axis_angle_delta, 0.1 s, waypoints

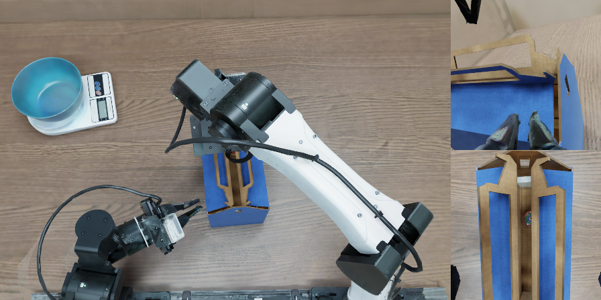R 299 10 261, 33 2 -95, 8 -100 1, 90. L 183 84 200, 45 -88 -15, -86 -39 -31, 7. Camera 26 22 900, 36 0 -93, -2 -100 -1

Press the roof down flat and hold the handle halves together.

right position: 0.0 0.1 -0.1; rotation: -0.56 0.60 -0.57 0.5; gripper: 9.1
left position: -1.3 -0.6 -0.2; rotation: 0.22 -0.61 -0.76 9.7; gripper: 0.2
